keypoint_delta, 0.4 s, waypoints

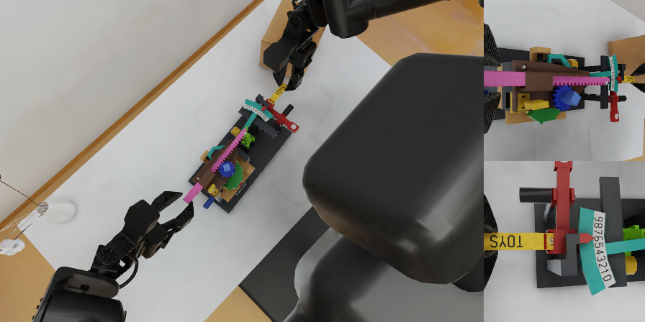R 121 898 401, -10 96 -26, -77 9 63, 17. L -137 809 68, 44 71 55, 78 0 -62, 28. Camera 1049, 0 98 20, 100 0 0

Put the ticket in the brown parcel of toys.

R505499507497501503504500498 L500500500504500497497500502
